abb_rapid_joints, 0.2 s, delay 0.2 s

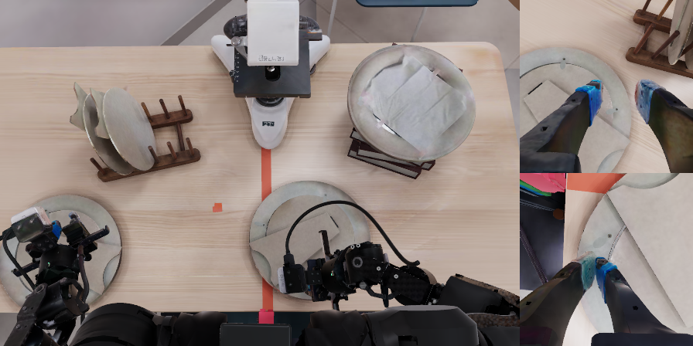R joints 11 49 -64 103 12 34 -37, 125 -76 53, -4 38 -93, 99 10 0, 0. L joints 50 -52 -13 108 -73 22 -2, 231 347 153, 78 24 -58, 40 -91 15, 27. Camera 7 3 998, 34 1 -94, -2 -100 -1
T_ROB_R: MoveAbsJ [11.2,48.7,-63.5,103.1,12.3,34.4,-37.1], vmax, fine, tool0;
T_ROB_R: g_MoveTo 0.0;
T_ROB_L: MoveAbsJ [50.0,-51.8,-13.0,108.2,-73.2,21.8,-1.5], vmax, fine, tool0;
T_ROB_L: g_MoveTo 26.6;

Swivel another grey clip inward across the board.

T_ROB_R: MoveAbsJ [16.9,43.3,-72.8,96.7,7.6,35.7,-33.1], vmax, fine, tool0;
T_ROB_L: MoveAbsJ [50.2,-51.6,-12.9,107.6,-73.0,20.8,-2.1], vmax, fine, tool0;
T_ROB_L: g_MoveTo 25.3;
